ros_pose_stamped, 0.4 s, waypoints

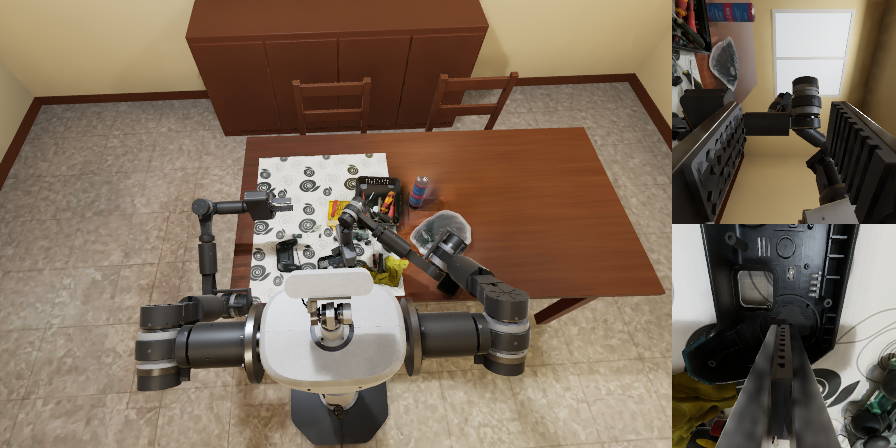R 418 -56 42, 0 -1 -100, 97 23 0, 0. L 521 145 280, 1 -100 1, 0 1 100, 42. Camera -180 -13 1382, 49 -1 -87, -4 -100 -1
right_pose: {position: {x: 0.4178, y: -0.0563, z: 0.0419}, orientation: {x: 0.620, y: 0.784, z: -0.004, w: 0.001}}
right_gripper: {position: 0.0000}
left_pose: {position: {x: 0.5215, y: 0.1451, z: 0.2796}, orientation: {x: 0.704, y: 0.002, z: 0.004, w: 0.710}}
left_gripper: {position: 0.0418}

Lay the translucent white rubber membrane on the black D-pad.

right_pose: {position: {x: 0.4249, y: -0.1541, z: 0.0992}, orientation: {x: 0.625, y: 0.780, z: -0.003, w: -0.010}}
left_pose: {position: {x: 0.5219, y: 0.1463, z: 0.2776}, orientation: {x: 0.705, y: 0.002, z: 0.000, w: 0.710}}
left_gripper: {position: 0.0425}
